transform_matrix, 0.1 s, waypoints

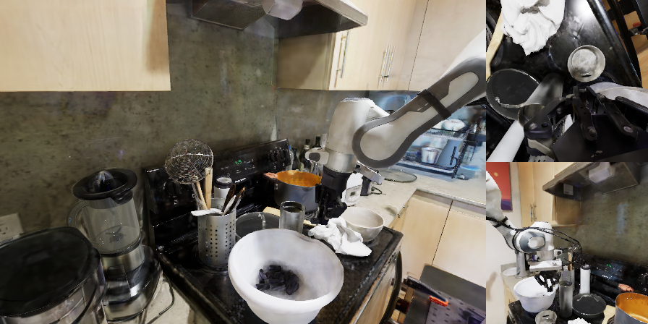R 440 44 175, 13 0 -99, -79 61 -10, 14. Camera 192 677 548, 64 -71 -31, -74 -68 3
matrix: -0.601 -0.789 0.127 0.440 -0.795 0.606 0.000 0.044 -0.077 -0.101 -0.992 0.175; gripper: 0.014

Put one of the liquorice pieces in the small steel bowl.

matrix: -0.574 -0.807 0.135 0.425 -0.811 0.584 0.043 0.019 -0.114 -0.084 -0.990 0.156; gripper: 0.000
